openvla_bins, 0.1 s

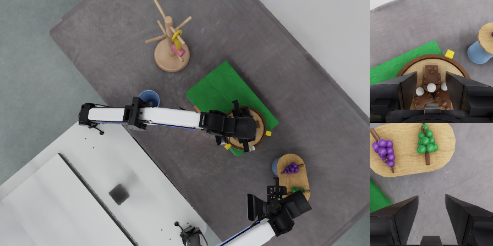R 308 257 1081, 22 0 98, 0 100 0, 43. L 234 5 1105, 63 -4 78, 20 97 -12, 45. Camera 1286, 0 -11 -99

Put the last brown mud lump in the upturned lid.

128 128 128 128 128 128 121 123 128 124 128 128 128 129
